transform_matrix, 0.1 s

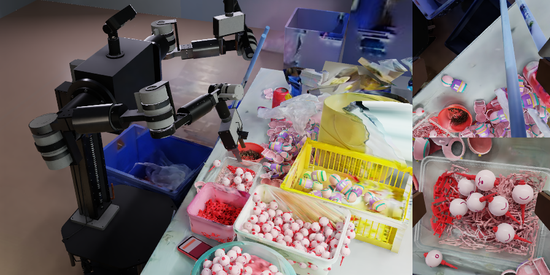R 529 -21 180, 33 15 -93, 14 -98 -11, 74. L 306 495 360, 2 1 -100, 66 75 2, 74. Camera 921 -1469 1271, -29 77 -56, 94 35 0
right matrix: 0.935 0.136 0.329 0.529 0.089 -0.984 0.154 -0.021 0.344 -0.114 -0.932 0.180; gripper: 0.074
left matrix: -0.748 0.663 0.019 0.306 0.663 0.748 0.014 0.495 -0.005 0.023 -1.000 0.360; gripper: 0.074

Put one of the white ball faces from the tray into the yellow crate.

right matrix: 0.924 0.197 0.328 0.519 0.158 -0.977 0.141 -0.025 0.348 -0.078 -0.934 0.166
